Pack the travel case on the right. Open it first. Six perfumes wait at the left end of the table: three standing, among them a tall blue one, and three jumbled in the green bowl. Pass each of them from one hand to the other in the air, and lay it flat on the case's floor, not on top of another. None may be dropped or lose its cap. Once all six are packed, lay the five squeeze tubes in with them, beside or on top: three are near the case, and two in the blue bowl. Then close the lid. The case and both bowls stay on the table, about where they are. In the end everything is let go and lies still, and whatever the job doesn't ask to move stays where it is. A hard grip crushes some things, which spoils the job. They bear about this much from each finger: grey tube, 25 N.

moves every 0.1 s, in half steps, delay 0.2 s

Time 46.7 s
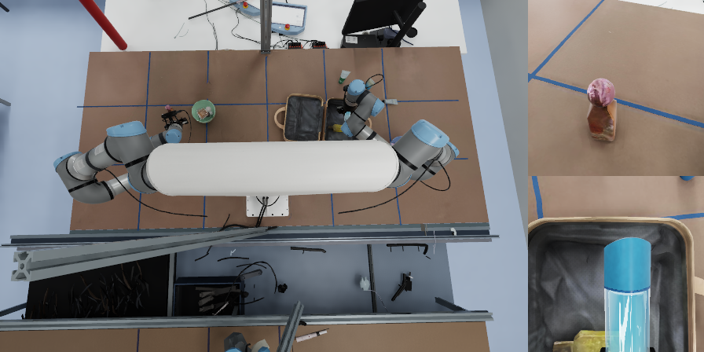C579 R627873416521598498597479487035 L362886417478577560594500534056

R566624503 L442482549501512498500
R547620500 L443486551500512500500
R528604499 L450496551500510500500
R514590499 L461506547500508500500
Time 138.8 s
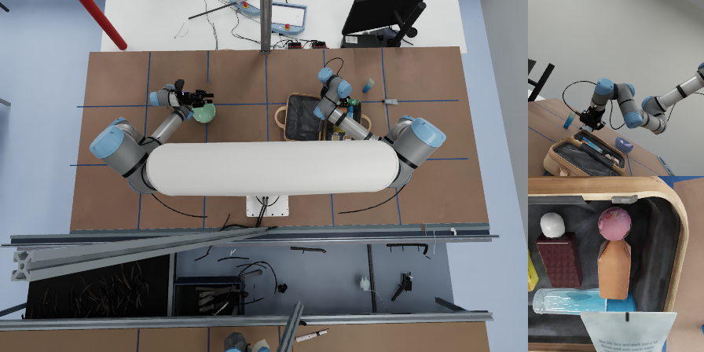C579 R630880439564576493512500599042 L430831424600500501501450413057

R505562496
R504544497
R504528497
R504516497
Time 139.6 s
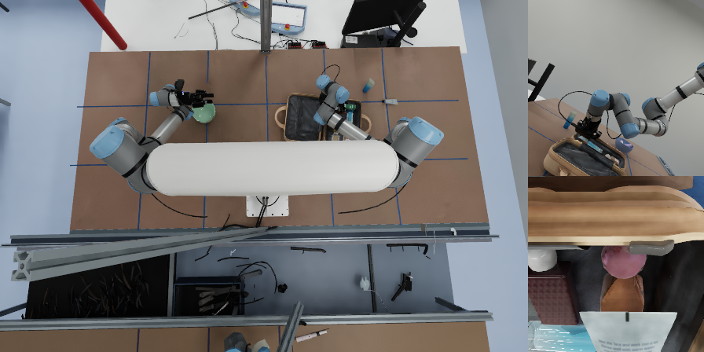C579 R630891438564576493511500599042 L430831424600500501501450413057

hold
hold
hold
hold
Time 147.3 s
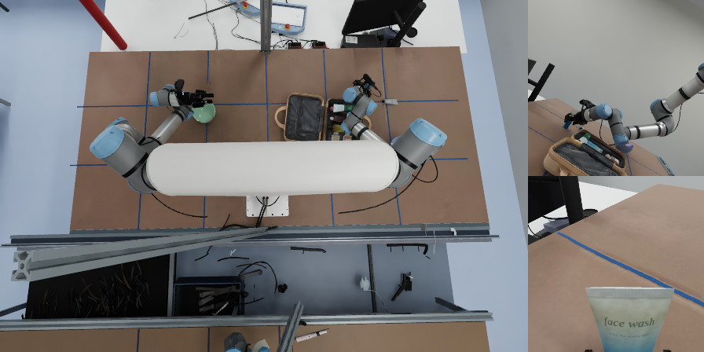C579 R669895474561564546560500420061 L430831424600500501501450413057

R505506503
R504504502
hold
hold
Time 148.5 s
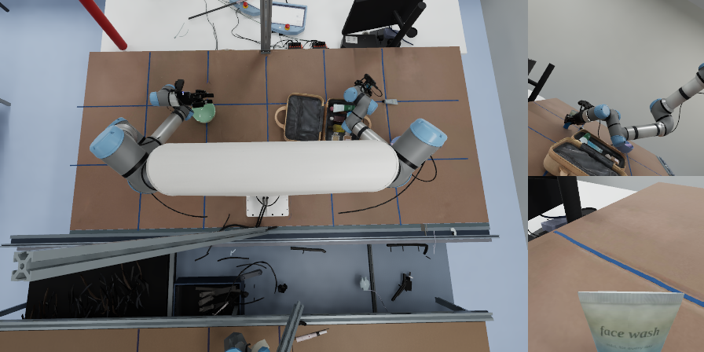C579 R671897475561564546560500420038 L430831424600500501501450413057

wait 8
R500472500
R500444500
R486402484498504512490
R476368469496508525490
R449382443493516548490
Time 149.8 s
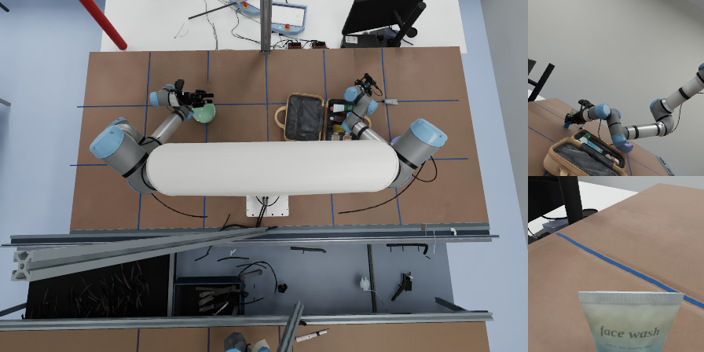C579 R670893475561565546560500420038 L430831424600500501501450413057

R429404421491520568490
R413432404488524582490
R402452394488526591490
R396464388488528595490
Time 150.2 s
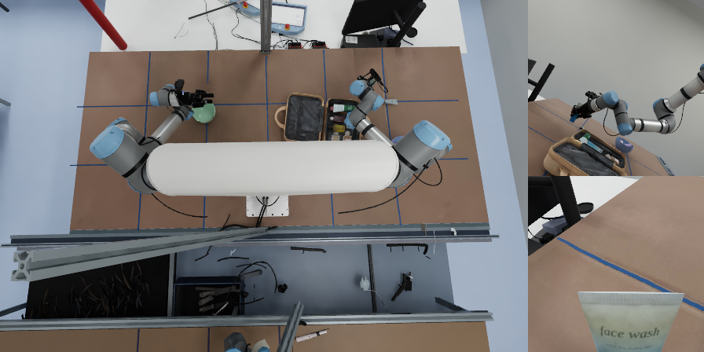C579 R664880468549578540554510416038 L430831424600500501501450413057

R392468388487528597490
R390470387486528599490
R391470385486528599490
R391470385486528599490
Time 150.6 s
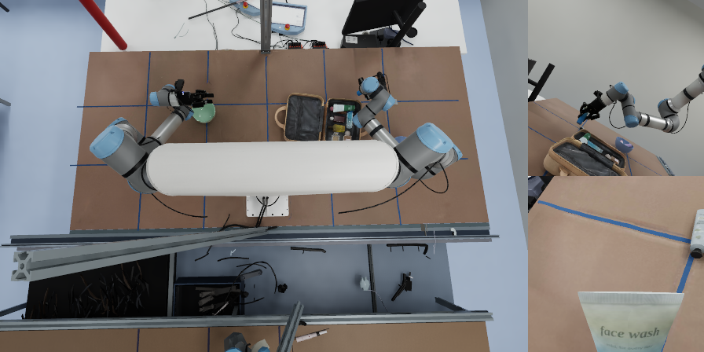C579 R651876455518593532537524410038 L430831424600500501501450413057

R391468385486528599490
R393468386485528596490
R399470387486528594490
R414474402486522581490
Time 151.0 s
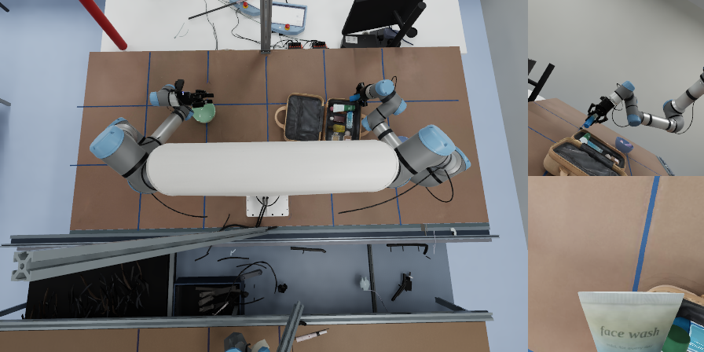C579 R637873442481594527514530406038 L430831424600500501501450413057

R430478415488518569490
R453488439491512547490
R473492461494508528490
R487498477496504516490
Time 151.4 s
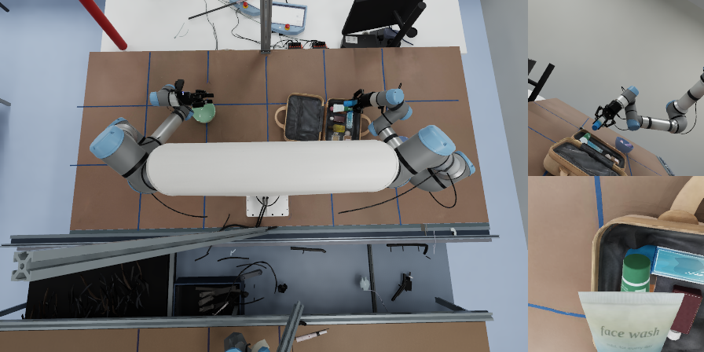C579 R627869431454585526496527404038 L430831424600500501501450413057

R495500488498502508490
R499502493
R500502496
hold
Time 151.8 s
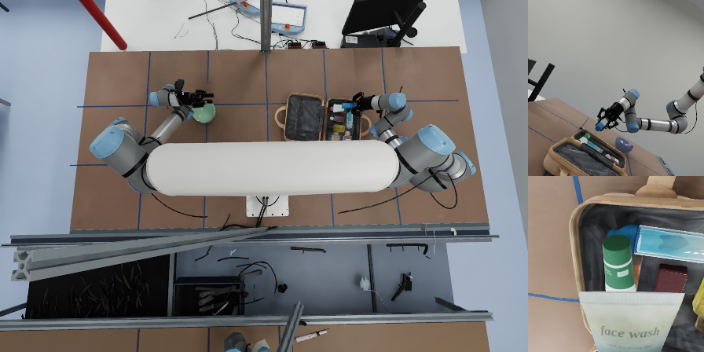C579 R625869429449582526492525404038 L430831424600500501501450413057

hold
hold
hold
hold
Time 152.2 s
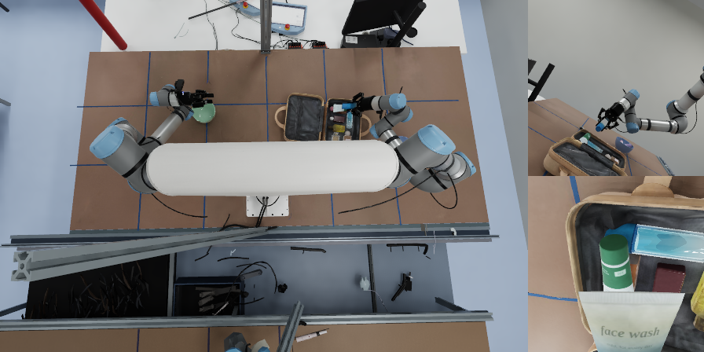C579 R625869428448582525492525403038 L430831424600500501501450413057

R492518494
R483538484
R475566475
R468590467
R472602472
R478608477
R485598485
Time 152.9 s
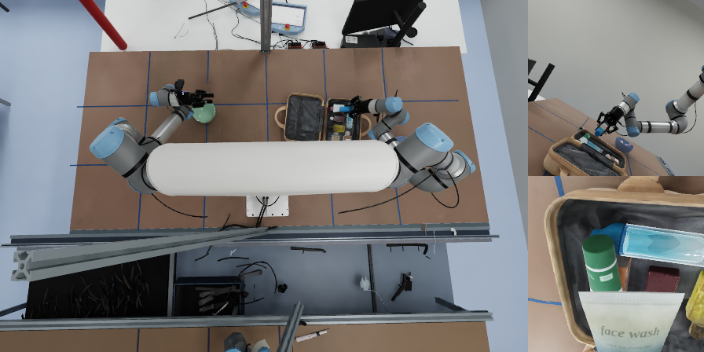C579 R622878425449582525492525403038 L430831424600500501501450413057

R490586493
R493570496
R496556500
R497538501
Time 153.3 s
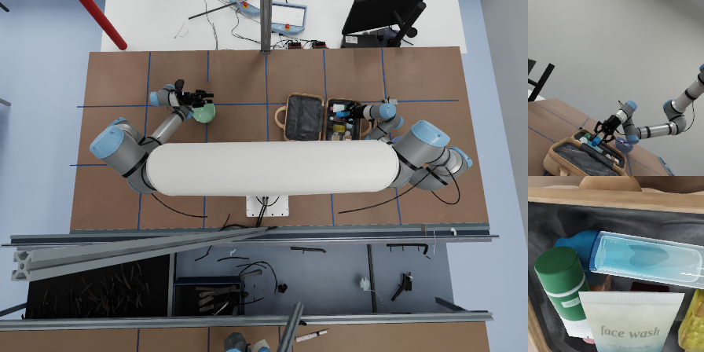C579 R621889423449582525492525403038 L430831424600500501501450413057

R497522501
R497512501
R496504503
hold
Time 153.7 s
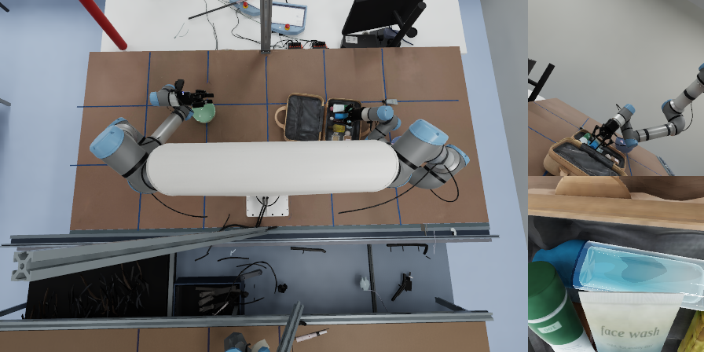C579 R621894423449582525492525403038 L430831424600500501501450413057

hold
hold
hold
hold
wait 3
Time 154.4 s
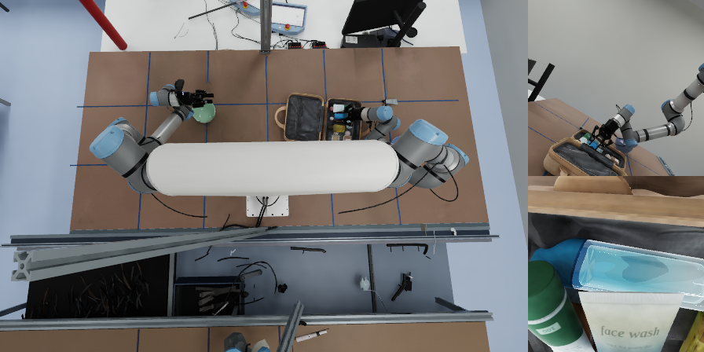C579 R620894423448582525492525404038 L430831424600500501501450413057

R501500498501500498514
R501500498501500498508
R501500498501500498508
R503500499498500499508
R501478494498500499508
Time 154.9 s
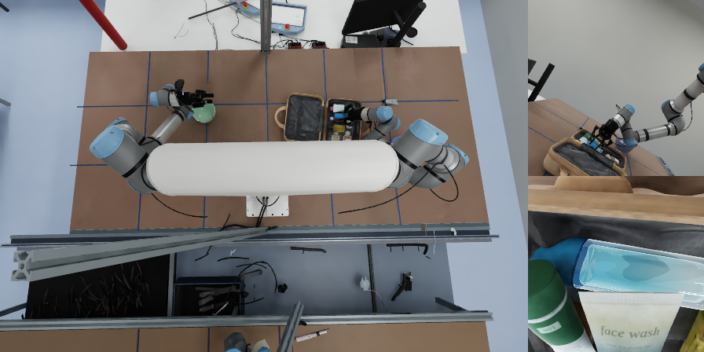C579 R620894423449582526492525404038 L430831424600500501501450413057

R500454487
R510414476499496497500
R520382467498490495500
R558388438497472485500
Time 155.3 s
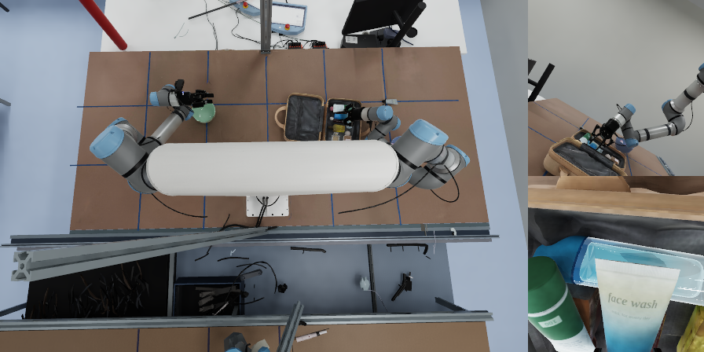C579 R620891422449582525493525403046 L430831424600500501501450413057

R593404411495454475500
R622426390492442468500
R638440376492432464500
R642450374490430463500
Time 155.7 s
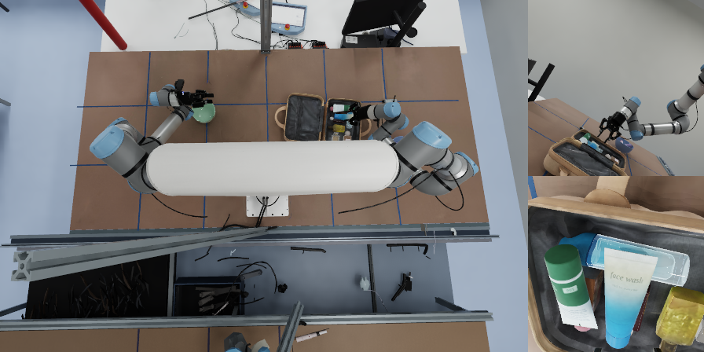C579 R628878414453587518507524403046 L430831424600500501501450413057

R641454376490430463500
R639458379489432465500
R636460380489434465500
R640460377490432463500
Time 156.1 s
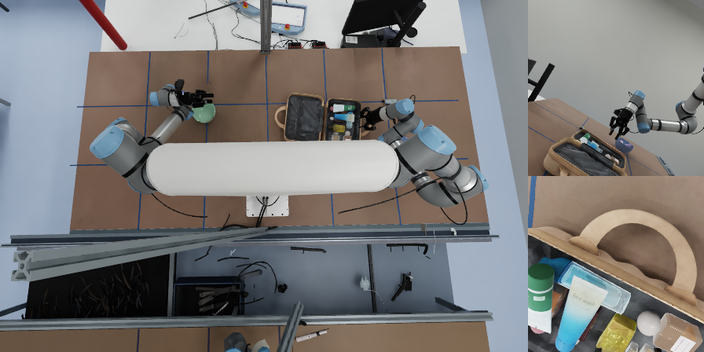C579 R645873400465594502538516409046 L430831424600500501501450413057

R644458375490430463500
R651458370489428460500
R655456365489424460500
R659456363489424458500
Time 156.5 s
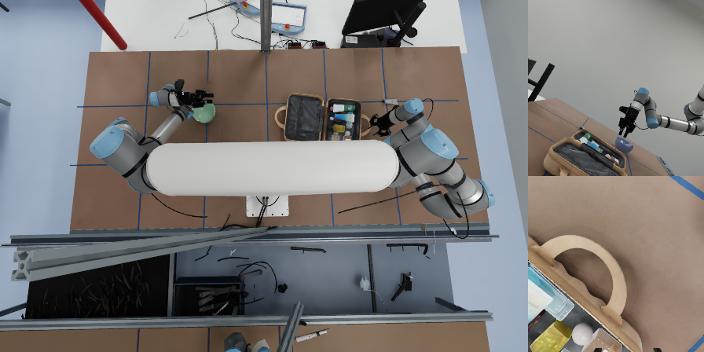C579 R662868386482598491564505423046 L430831424600500501501450413057

R662454362489422458500
R657456366489424458500
R655456370489426458500
R631462391489436465500
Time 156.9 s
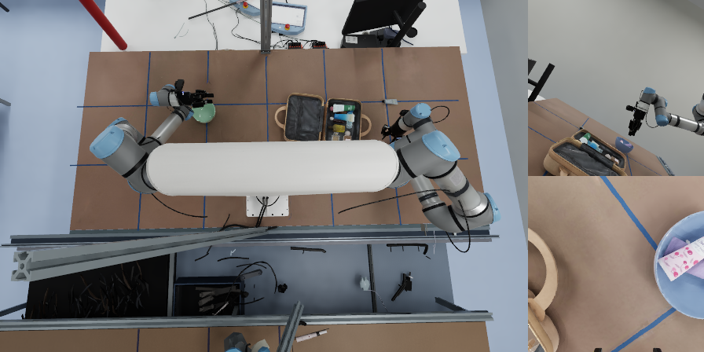C579 R682863369503599484584489448046 L430831424600500501501450413057

R610468409491448470500
R576478438495464479500
R547486464498478487500
R526492482499488493500
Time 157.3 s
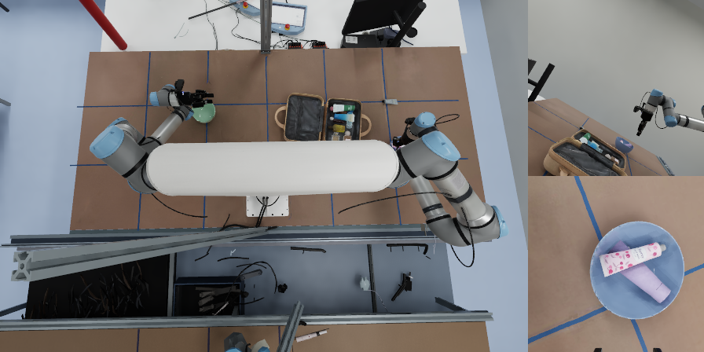C579 R697858356522596484592474471046 L430831424600500501501450413057

R511496492499494497500
R505498498
hold
hold
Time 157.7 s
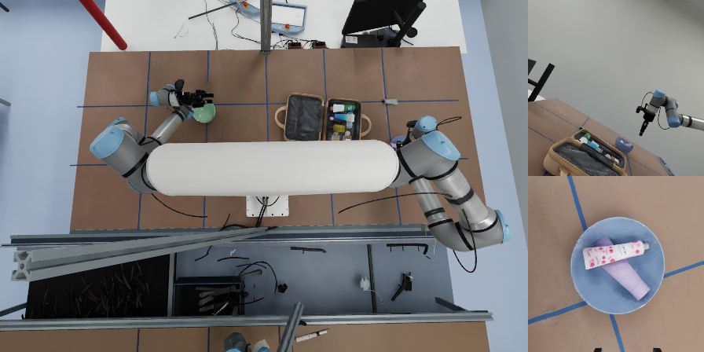C579 R700857354525595484593471476046 L430831424600500501501450413057

hold
hold
hold
R504504505500490500500
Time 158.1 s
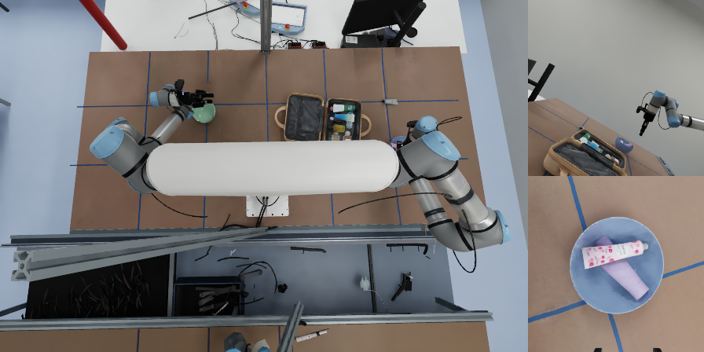C579 R700857354526595484593471477046 L430831424600500501501450413057

R511508506500478500500
R521512511498458499500
R529518513496440498500
R538520518496426498500
R542524520496416498500
R545524522496410498500
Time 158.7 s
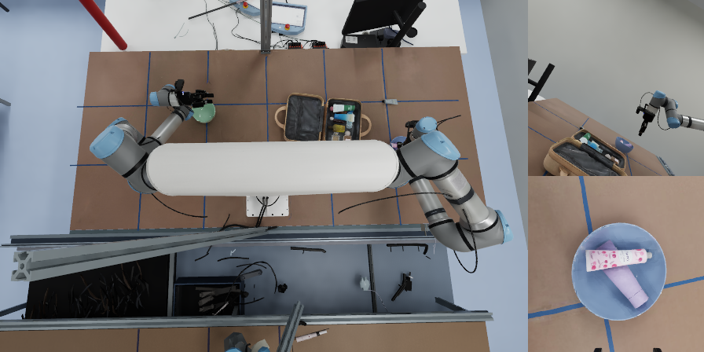C579 R703859356528595489596471494046 L430831424600500501501450413057

R547526523496408495500
R547526523496406495500
R549526524496406495500
R547526523495406497500
